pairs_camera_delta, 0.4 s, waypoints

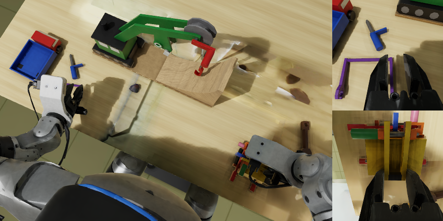R 245 134 621, -17 15 97, 46 -86 21, 28. L -238 -61 689, 13 -69 71, 99 13 -6, 20. Camera 712, 0 -21 -98

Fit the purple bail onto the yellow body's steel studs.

R: position x=+3 y=-1 z=+0 rotation rx=+0.3 ry=+0.8 rz=+0.4 grip=-11 | L: position x=-7 y=+8 z=+6 rotation rx=-1.6 ry=-2.4 rz=+1.2 grip=+1
